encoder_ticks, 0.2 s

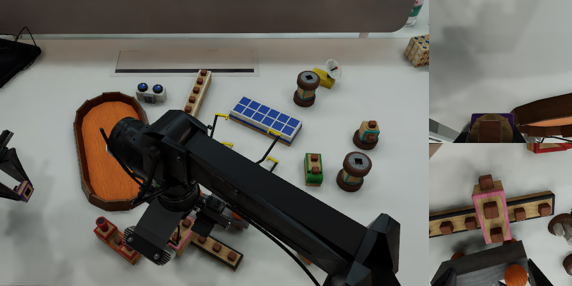R joints 54 134 136 -85 8 -95, 302 62 110, 16 0 -99, 54 84 9, 56. L joints 23 130 114 -89 25 -52, 380 379 65, -9 -50 -86, 98 -18 0, 31. Camera -1 3 698, 61 1 -79, 0 -100 -2
2663,3577,3595,1084,2138,962,56,2313,3532,3342,1034,2337,1455,31

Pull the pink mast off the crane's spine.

2670,3614,3625,1081,2138,958,56,2314,3532,3342,1034,2337,1455,19
